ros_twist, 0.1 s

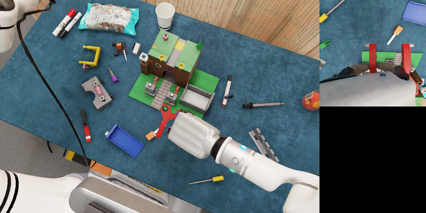R 256 -72 185, 21 3 -98, 0 100 3, 13, tips -4 78 123, -2 116 129, -9 86 77, -27 86 72, -46 90 69. L 487 328 318, 34 -43 -83, 80 60 2, 24, tips -2 72 134, 0 120 141, 10 86 85, 28 87 81, 46 93 78. Camera 132 -46 767, 28 11 -95, 39 -92 0

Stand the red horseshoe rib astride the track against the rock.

right_twist: {linear: {x: 0.073, y: 0.014, z: 0.087}, angular: {x: 0.03, y: -0.33, z: 0.42}}
right_gripper: {position: 0.000}
right_thumb: {thumb_x: 0.000, thumb_y: 0.000, thumb_z: 0.000}
right_index: {index_x: 0.000, index_y: 0.000, index_z: 0.000}
right_middle: {middle_x: 0.000, middle_y: 0.000, middle_z: 0.000}
right_ring: {ring_x: 0.000, ring_y: 0.000, ring_z: 0.000}
right_little: {little_x: 0.000, little_y: 0.000, little_z: 0.000}
left_twist: {linear: {x: -0.097, y: -0.242, z: 0.005}, angular: {x: -0.56, y: 0.34, z: -0.05}}
left_gripper: {position: 0.021}
left_thumb: {thumb_x: 0.000, thumb_y: 0.000, thumb_z: 0.000}
left_index: {index_x: 0.000, index_y: 0.000, index_z: 0.000}
left_middle: {middle_x: 0.000, middle_y: 0.000, middle_z: 0.000}
left_ring: {ring_x: 0.000, ring_y: 0.000, ring_z: 0.000}
left_little: {little_x: 0.000, little_y: 0.000, little_z: 0.000}
